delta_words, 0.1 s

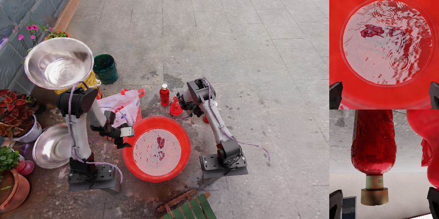R 251 1034 659, 76 57 30, -36 0 93, 89. L -222 958 392, 59 80 5, 9 0 -100, 89. Camera 1248, -1 85 53, 100 2 0

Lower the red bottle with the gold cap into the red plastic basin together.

done
